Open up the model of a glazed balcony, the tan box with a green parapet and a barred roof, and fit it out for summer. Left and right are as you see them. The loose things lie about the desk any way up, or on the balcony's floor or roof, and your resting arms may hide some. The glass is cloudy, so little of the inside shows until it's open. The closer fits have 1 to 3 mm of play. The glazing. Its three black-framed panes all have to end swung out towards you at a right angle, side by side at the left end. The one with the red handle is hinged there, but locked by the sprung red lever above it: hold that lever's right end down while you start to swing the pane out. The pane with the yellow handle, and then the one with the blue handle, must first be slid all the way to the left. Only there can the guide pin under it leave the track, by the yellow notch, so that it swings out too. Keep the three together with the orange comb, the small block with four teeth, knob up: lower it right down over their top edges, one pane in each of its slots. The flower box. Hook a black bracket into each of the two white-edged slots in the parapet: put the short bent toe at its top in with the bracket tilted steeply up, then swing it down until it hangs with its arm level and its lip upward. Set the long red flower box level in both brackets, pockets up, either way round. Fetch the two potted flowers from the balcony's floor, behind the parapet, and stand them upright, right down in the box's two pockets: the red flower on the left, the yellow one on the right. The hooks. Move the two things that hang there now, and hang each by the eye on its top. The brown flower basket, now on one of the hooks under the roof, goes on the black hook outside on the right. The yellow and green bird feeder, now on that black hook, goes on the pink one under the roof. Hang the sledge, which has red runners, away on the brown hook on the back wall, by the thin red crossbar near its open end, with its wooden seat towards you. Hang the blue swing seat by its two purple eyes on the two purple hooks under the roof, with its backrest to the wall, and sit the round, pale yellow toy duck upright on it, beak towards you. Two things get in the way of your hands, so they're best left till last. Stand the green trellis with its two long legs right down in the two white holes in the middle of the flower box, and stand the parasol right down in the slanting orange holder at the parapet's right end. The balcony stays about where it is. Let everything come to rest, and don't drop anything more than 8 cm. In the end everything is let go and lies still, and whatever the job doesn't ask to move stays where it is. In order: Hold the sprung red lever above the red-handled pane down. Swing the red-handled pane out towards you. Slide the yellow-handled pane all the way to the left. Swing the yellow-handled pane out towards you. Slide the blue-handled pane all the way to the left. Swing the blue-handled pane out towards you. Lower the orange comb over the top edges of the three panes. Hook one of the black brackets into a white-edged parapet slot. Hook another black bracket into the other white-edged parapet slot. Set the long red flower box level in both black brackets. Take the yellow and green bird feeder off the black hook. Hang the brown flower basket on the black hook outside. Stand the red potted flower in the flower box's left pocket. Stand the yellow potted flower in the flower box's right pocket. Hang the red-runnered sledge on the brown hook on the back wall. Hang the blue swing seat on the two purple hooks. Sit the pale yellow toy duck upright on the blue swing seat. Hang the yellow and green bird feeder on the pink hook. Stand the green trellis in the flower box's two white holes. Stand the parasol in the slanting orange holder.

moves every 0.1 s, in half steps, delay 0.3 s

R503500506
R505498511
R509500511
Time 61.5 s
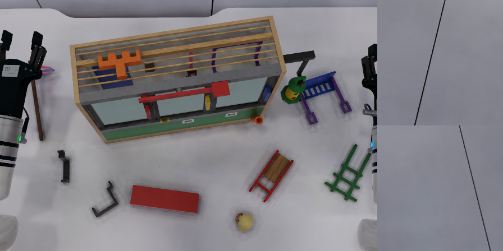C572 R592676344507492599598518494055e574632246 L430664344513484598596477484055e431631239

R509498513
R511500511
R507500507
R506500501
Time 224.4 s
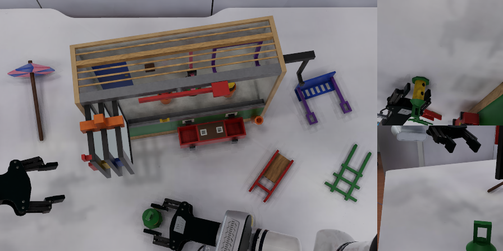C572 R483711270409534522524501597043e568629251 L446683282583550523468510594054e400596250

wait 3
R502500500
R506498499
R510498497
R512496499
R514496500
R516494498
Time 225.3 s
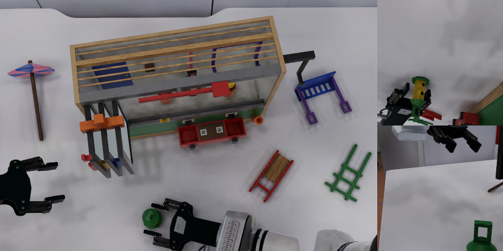C572 R484711269409534522524501597044e568629252 L446683282583550523468510594054e400596250

R522492498
R526490499
R531488514498508496500e541480515
R533484526495516491500e550472522
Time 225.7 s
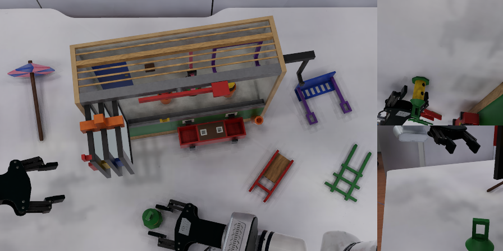C572 R486710269409534522524501597044e571628253 L446683282583550523468510594054e400596250

R548484538491524489500
R554478552491530487500
R540486537495520491500
R534484538493522491505
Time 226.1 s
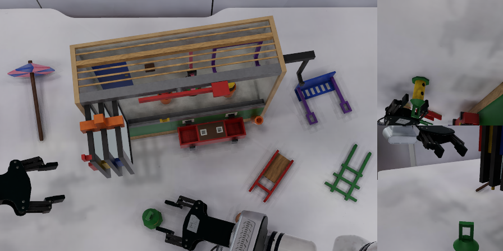C572 R491706272412537528531502595044e577624256 L446683282583550523468510594054e400596250

R532476552493530489505
R526482539494522495500
R528484539494524495500
R528476553495532491500
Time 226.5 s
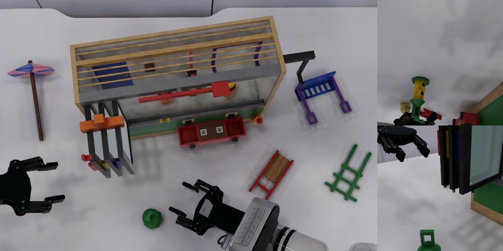C572 R498702281421544541547503588047e585619259 L446683282583550523468510594054e400596250

R520482538494524495500
R520484538496524498505
R522474555498530496505
R517478542498522498500
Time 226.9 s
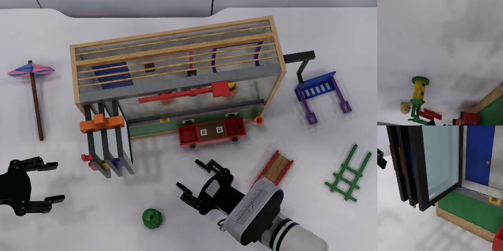C572 R502698290431549554563503578048e588615260 L446683282583550523468510594054e400596250

R518482540500522498500
R520476555500530496500
R510480539500524498500
R505486531500518500500
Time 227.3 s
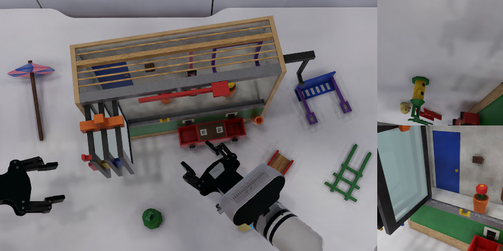C572 R506694299442551564575502566053e588614262 L446683282583550523468510594054e400596250

R506488537502518500500
R504484539502518500500
R503490528500514500500
R500494516500508500500e496508496
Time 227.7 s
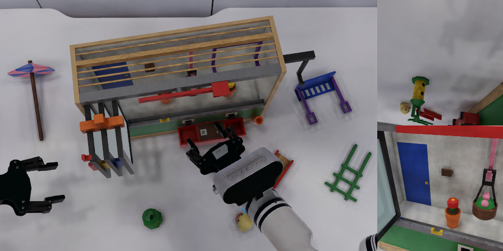C572 R509690308455551573585500553053e585615263 L446683282583550523468510594054e400596250

R500498514e498506496
R499504512500504500500
R498502516
R494500513
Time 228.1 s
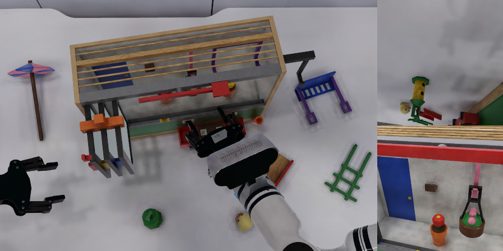C572 R509688314461550577589500545053e582615263 L446683282583550523468510594054e400596250

R496500514500502500500
R496500514
R495500509
R498500504
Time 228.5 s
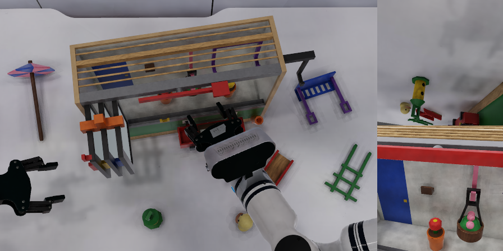C572 R509688317462550578590500544053e581615263 L446683282583550523468510594054e400596250

hold
hold
hold
R497500506
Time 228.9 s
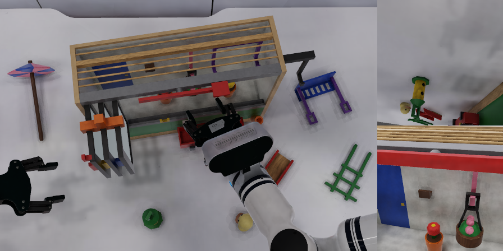C572 R508688319463550578590500543053e580615264 L446683282583550523468510594054e400596250

R493500511
R487496529
R479494540
R481496540
R483504528
R486510521
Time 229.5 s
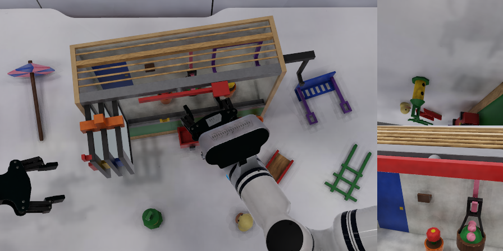C572 R507688323463550578590500543053e579614265 L446683282583550523468510594054e400596250

R488510519
R490510515
R493508511
R493504505
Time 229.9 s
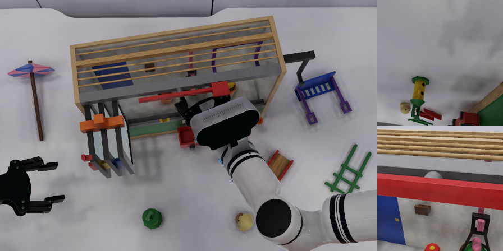C572 R504689329463550578590500543053e576613266 L446683282583550523468510594054e400596250

R496500502
R498500500500502502473
R500500500500502502473
R500500500500500500482
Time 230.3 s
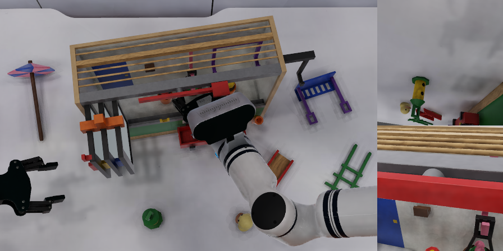C572 R503690331463550578590500543053e574614266 L446683282583550523468510594054e400596250

R502500500500500500489
R502500500500500500489
R500500500500500500489
hold
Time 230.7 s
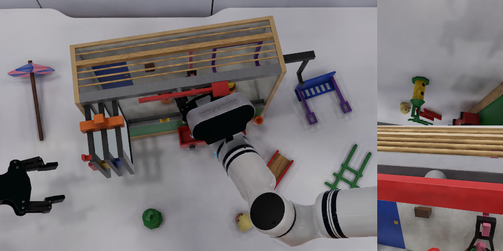C572 R502690331463550578590500543037e574614266 L446683282583550523468510594054e400596250

hold
R500498500
R500496500
R502494500
R502490502
R500488504
R500486504
R500490502
R502494502
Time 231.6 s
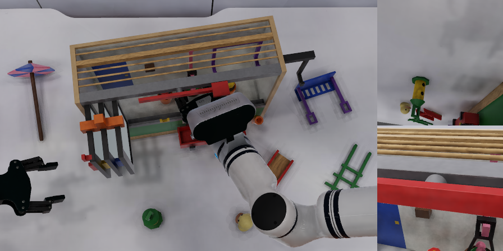C572 R503689330463550578590500543037e574613267 L446683282583550523468510594054e400596250

R502498496
R503498490
R504500486
R504500484
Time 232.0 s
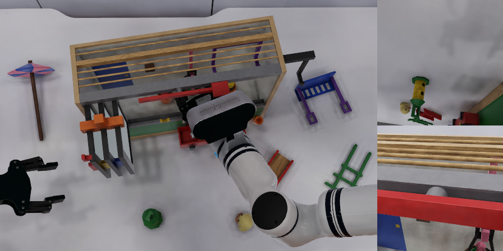C572 R502688330463550578590500543037e575613267 L446683282583550523468510594054e400596250

R503500492
R503500492
R503498488
R503500490
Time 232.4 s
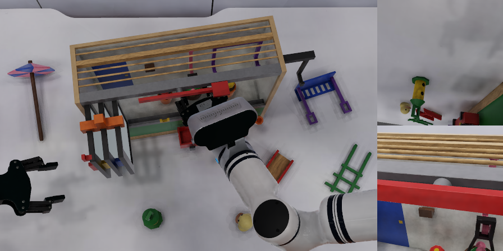C572 R503688328463550578590500543037e575613267 L446683282583550523468510594054e400596250

R503500492
R505498489
R503500490
hold
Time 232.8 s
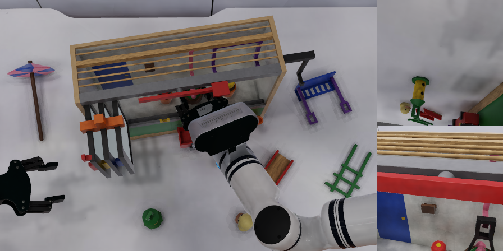C572 R503688326463550578590500543037e576614266 L446683282583550523468510594054e400596250

hold
hold
hold
R514498481
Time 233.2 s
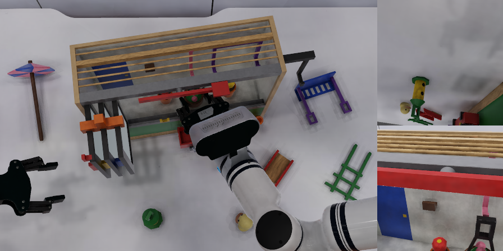C572 R504687324463550578590500543037e577614266 L446683282583550523468510594054e400596250

R526496463
R550496465
R567494477
R576494486
R576494488
R577496493
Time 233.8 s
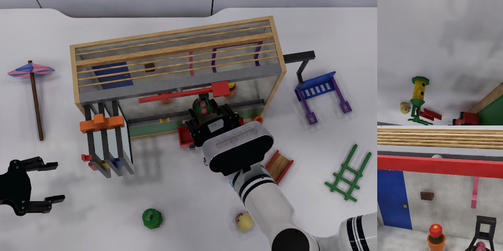C572 R510687318462550578590501543037e582614264 L446683282583550523468510594054e400596250

R579498493
R555498496
R554500500e543486477
R563502499e550482471
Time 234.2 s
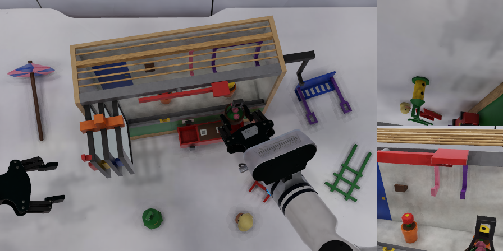C572 R524686315462550578590501543037e594610261 L446683282583550523468510594054e400596250

R581506499
R576506509
R563504513
R553504514
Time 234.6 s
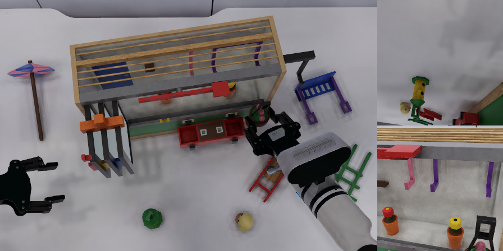C572 R536686315462550578590501543037e603607256 L446683282583550523468510594054e400596250

R541502511
R529502509
R519502512
R510502515
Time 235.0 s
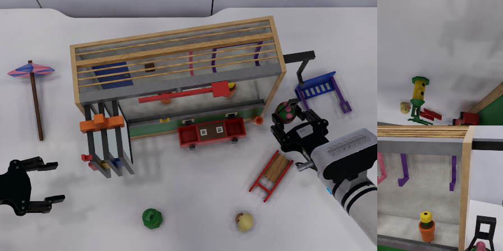C572 R547687317463550578590501543037e608602253 L446683282583550523468510594054e400596250

R506500517
R504498519
R504498517
R504498517
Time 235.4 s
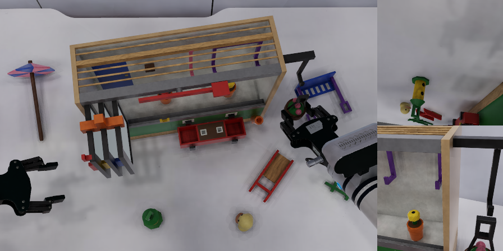C572 R551688319463550578591500542037e610601253 L446683282583550523468510594054e400596250

R502498514
R501498508
R500498504
hold
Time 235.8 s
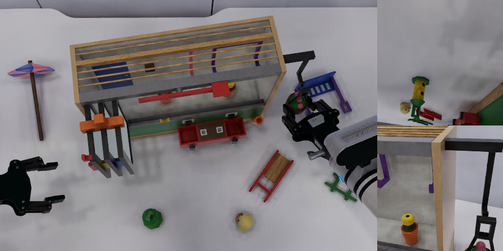C572 R552688322463550578591500543037e609600254 L446683282583550523468510594054e400596250

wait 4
R497498506
R497498510
R497498510
R497500506
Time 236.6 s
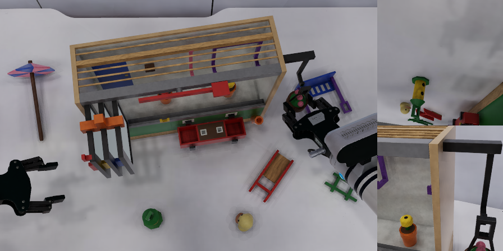C572 R552688323463550578590500543037e609600254 L446683282583550523468510594054e400596250

R497502506
R497502506
R495502506
R493502505
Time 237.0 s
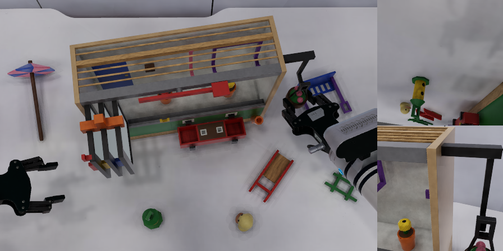C572 R552687325463550578590500543037e609600255 L446683282583550523468510594054e400596250

R500500500
R500500500
hold
hold
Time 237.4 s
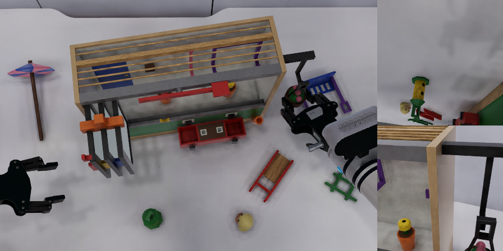C572 R551688325463550578590500543037e608600255 L446683282583550523468510594054e400596250

hold
R501500494
R501500488
R500500482
R501500488
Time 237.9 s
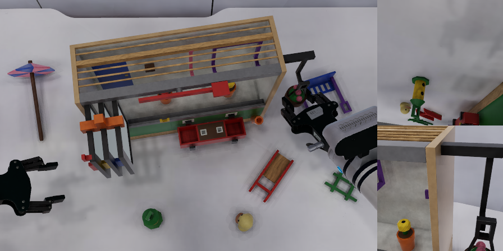C572 R551688325463550578590500543037e608600255 L446683282583550523468510594054e400596250

R502500496
hold
hold
hold
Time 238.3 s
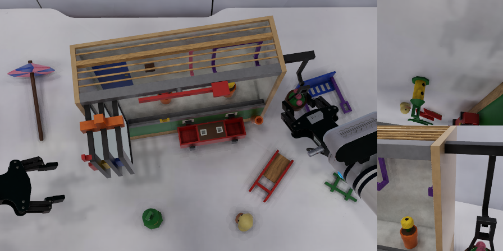C572 R551687323463550578590500543037e609600255 L446683282583550523468510594054e400596250

R502502502498498498490
R499502506
R499500508
R499500508
R499500508
R497500508
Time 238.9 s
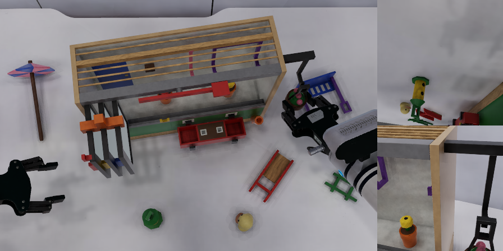C572 R551688324463551578590500543037e609599255 L446683282583550523468510594054e400596250

R495500506
R495500506
R495500509
R500500500
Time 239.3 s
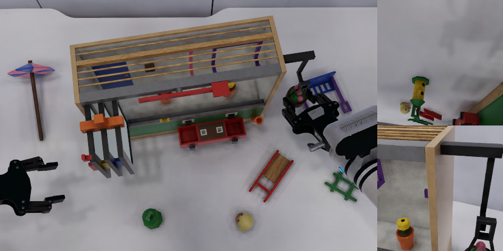C572 R552688325463551578590499543037e608599256 L446683282583550523468510594054e400596250

R500500500
hold
hold
hold
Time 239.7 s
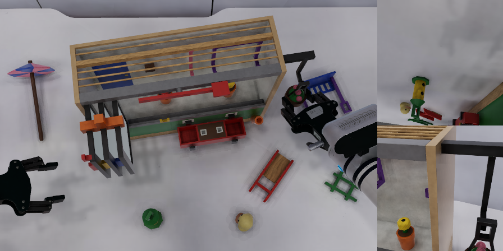C572 R551688325463551578590500544037e608599256 L446683282583550523468510594054e400596250

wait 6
R501500494
R501500488
R500498486
R500494486498500500490
R503496494
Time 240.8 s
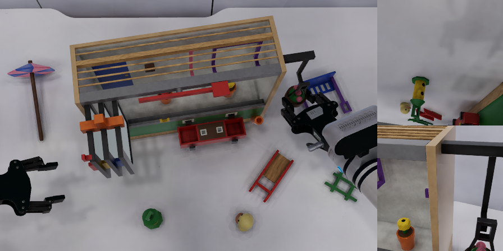C572 R551688325463551578590500543037e608600255 L446683282583550523468510594054e400596250

R504498498
R504498500
hold
hold
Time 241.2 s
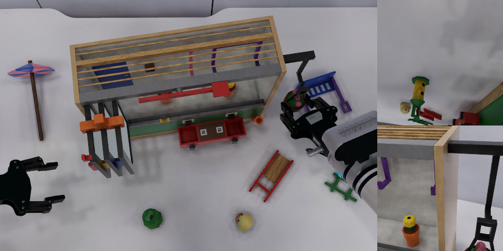C572 R551687323462551577590501543037e609599255 L446683282583550523468510594054e400596250

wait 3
R502500504496502498490
R501500508494502497490
R499498510
R499498510
R499500508
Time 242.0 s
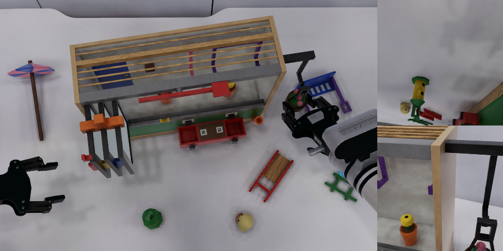C572 R551687323464553577590500543037e609598256 L446683282583550523468510594054e400596250

R499500508
R497500508
R497500508
R495500509
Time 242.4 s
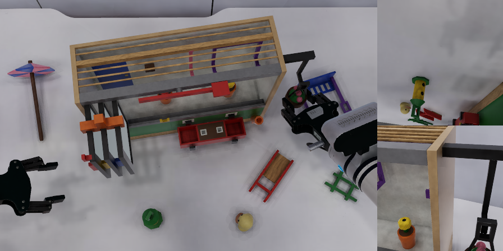C572 R551687325464554576590500543037e608597257 L446683282583550523468510594054e400596250

R495500509
R493500511
R494502515
R495502509
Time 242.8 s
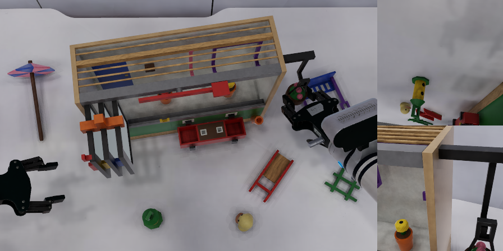C572 R551687326464554576590500543037e608597258 L446683282583550523468510594054e400596250

R496506504
R494512499
R494514497
R496512496
